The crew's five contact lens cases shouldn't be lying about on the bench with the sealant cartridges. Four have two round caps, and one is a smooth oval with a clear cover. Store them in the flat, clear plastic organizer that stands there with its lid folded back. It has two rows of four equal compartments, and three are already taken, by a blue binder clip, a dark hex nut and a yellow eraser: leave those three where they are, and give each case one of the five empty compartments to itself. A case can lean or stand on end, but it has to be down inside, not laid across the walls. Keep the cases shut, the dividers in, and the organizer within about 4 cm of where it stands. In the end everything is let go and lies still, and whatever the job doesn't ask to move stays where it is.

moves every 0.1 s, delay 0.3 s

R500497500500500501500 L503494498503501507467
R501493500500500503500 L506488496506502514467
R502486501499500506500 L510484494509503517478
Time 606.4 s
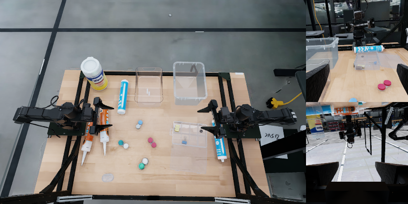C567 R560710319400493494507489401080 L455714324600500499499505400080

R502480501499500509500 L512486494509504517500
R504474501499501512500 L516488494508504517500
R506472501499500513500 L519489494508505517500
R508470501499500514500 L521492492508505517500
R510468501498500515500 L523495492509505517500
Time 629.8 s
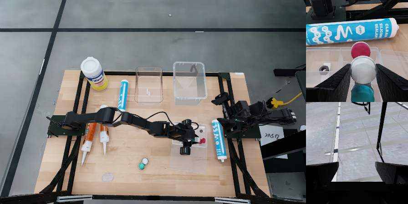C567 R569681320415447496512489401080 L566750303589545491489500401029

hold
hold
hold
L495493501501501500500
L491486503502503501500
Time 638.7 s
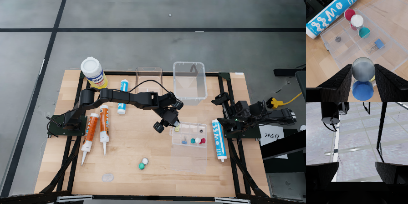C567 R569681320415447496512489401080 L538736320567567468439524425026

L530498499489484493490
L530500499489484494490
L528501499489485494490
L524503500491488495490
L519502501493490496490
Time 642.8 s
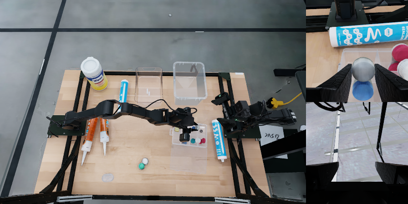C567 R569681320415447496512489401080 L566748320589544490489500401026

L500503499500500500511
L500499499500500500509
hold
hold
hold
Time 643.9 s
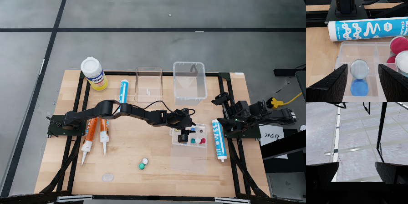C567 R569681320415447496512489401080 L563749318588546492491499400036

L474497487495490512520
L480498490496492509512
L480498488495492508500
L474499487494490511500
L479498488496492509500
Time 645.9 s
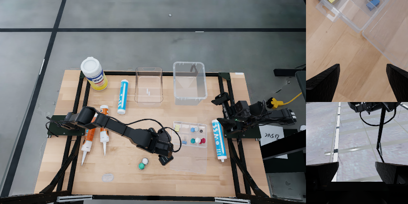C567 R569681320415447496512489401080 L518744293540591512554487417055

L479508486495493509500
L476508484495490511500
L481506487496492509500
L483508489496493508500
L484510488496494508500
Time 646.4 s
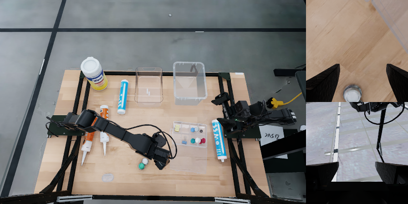C567 R569681320415447496512489401080 L507746285523597508568490427055

L483511488496493509500
L488507492498495506500
L493506495499497503500
L495509497498497502500
L494511497498497503500
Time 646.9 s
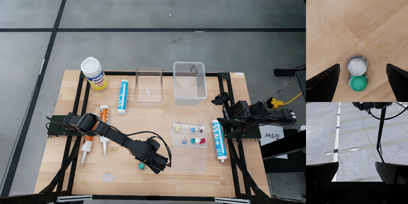C567 R569681320415447496512489401080 L498750279507600504577497437055

L495509497499498503500
L497506498499498502500
L497505498
L497504498499499502500
L497505498
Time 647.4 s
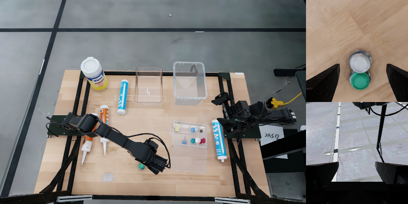C567 R569681320415447496512489401080 L495754278503600502580499441055

L498504498499499502500
L497505499
hold
hold
hold
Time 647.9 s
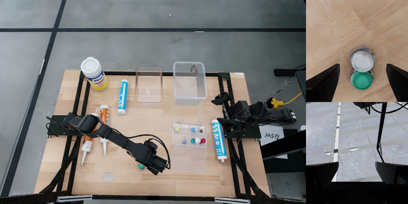C567 R569681320415447496512489401080 L494756277500600501581501442055

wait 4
L500508499
L501514498
L500516499
L500513500
L500509500
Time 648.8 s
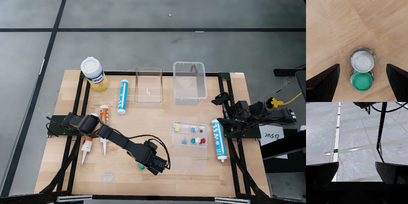C567 R569681320415447496512489401080 L494757276499600501581501442055

L500506500
L500503499500501500460
L500502500501501500460
L499501499500501500460
L500500499500500500467
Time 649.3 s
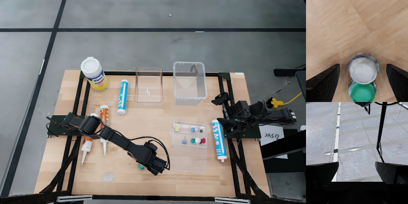C567 R569681320415447496512489401080 L494763276499600501582501442055

L500500501500500500467
L500500500500500500467
L501492502501501499490
L502483502501502498490
L511474507503506492490
L516470511506510488490
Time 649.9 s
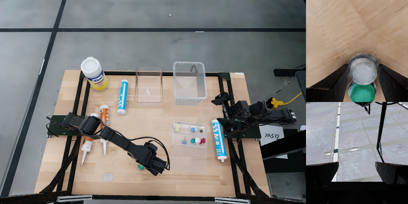C567 R569681320415447496512489401080 L494763276499600501581501442034

L522471516507512486490
L524473518507512486490
L527476521507512486490
L528478521507512485490
L527482520507512486490
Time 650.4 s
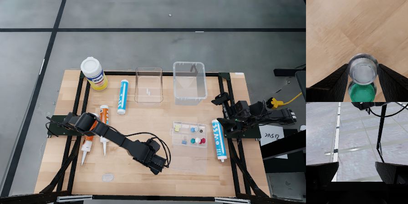C567 R569681320415447496512489401080 L501751281516599507571494430034

L528483521507511486490
L517490514504507492490
L518490513504508491490
L523489517505510489490
L518491513504507491490
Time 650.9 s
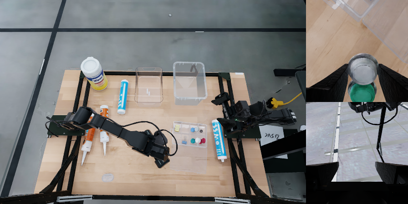C567 R569681320415447496512489401080 L513743290538592511554488417034

L520490515504507491490
L524490516505510489490
L519492514504508491490
L519492514504507491490
L524491517505509488490
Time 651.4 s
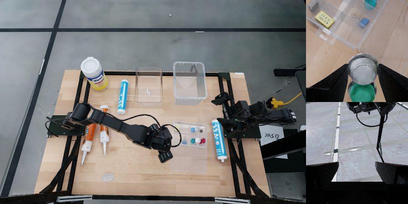C567 R569681320415447496512489401080 L524738297554583510538486409034

L518494514504507491490
L519496514505508491490
L525494517505510489490
L519496513504508492490
L519497515504507491490
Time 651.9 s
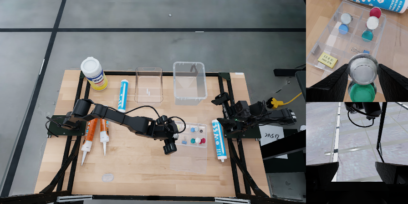C567 R569681320415447496512489401080 L534735305568573507523488403034

L524498517505509489490
L519499515504507491490
L517499513504507492490
L517502511504507492490
L518503513504508492490
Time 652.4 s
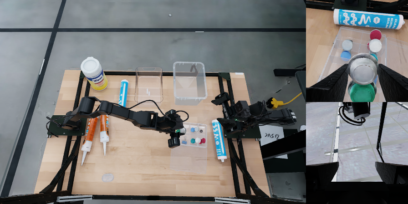C567 R569681320415447496512489401080 L546734313580560500506493400034

L511501509502505495490
L508502505502503496490
L507507504501502497490
L507507506501502497490
L505505504501502498490
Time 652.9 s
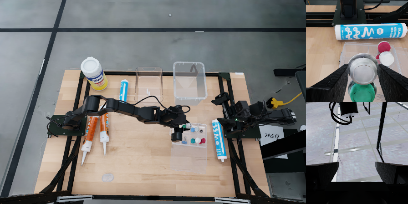C567 R569681320415447496512489401080 L553736318586551494495497400034

L504504503501501498490
L503503502
L503503502500501498490
L503502502
L503503502501501499490
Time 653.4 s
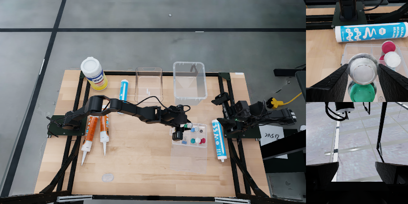C567 R569681320415447496512489401080 L555739320587548493492499400034

L503502501501501499490
L502501501
hold
hold
hold
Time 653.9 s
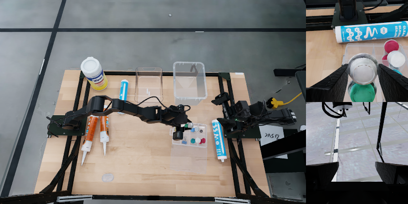C567 R569681320415447496512489401080 L556741320588546492490500400034

hold
L499509500
L499518500
L498524499
L498524501
L499517501
L500512500
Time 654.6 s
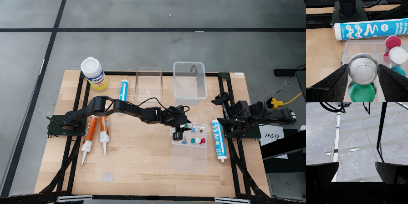C567 R569681320415447496512489401080 L556745321589546491490500400034

L499505499500501500514
L499502500500501500511
L500502500500500500509
hold
hold
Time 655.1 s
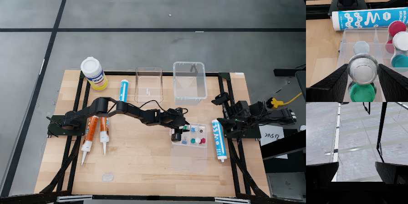C567 R569681320415447496512489401080 L556751321589546491490500400034

hold
L495493499500500501500
L490486497500500502500
L479484490500499505500
L473485486500498508500
L474489486499499508500
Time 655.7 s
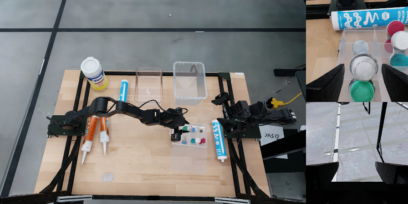C567 R569681320415447496512489401080 L555750320588546491489500401044

L473493485499499509515
L471494484500499509515
L468495481500498510509
L478497487500499506500
L478498488500499506500
